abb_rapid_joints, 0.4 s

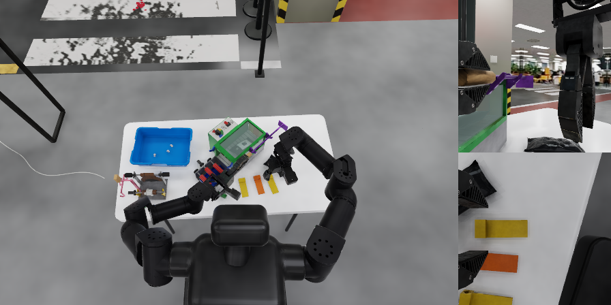R joints -76 -37 86 -66 45 -74 56, 453 -201 98, 0 -1 -100, -32 95 -1, 61. L joints -40 40 -81 -102 -40 24 15, 514 -52 182, 77 -64 0, -1 0 -100, 20. Camera -93 15 1377, 47 1 -88, 1 -100 -1
T_ROB_R: MoveAbsJ [-75.7,-36.6,85.9,-65.8,44.7,-74.0,56.5], vmax, fine, tool0;
T_ROB_R: g_MoveTo 60.9;
T_ROB_L: MoveAbsJ [-40.5,39.9,-80.7,-101.9,-39.8,24.3,15.2], vmax, fine, tool0;
T_ROB_L: g_MoveTo 20.1;

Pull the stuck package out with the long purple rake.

T_ROB_L: MoveAbsJ [-41.0,42.4,-79.8,-107.6,-40.0,26.1,12.1], vmax, fine, tool0;
T_ROB_L: g_MoveTo 7.0;
